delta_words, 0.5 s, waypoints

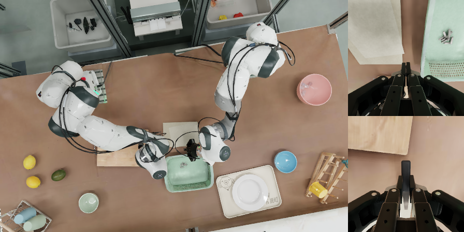R -134 1313 -17, -17 82 55, -13 -57 81, 12. L 69 1264 -106, -45 89 -3, 5 -1 -100, 4. Camera 1380, 0 100 8, 100 0 0

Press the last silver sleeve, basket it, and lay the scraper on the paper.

R right 4 down 3 tipaway 0 close 12 L right 3 up 9 near 73 tipleft 1 close 4
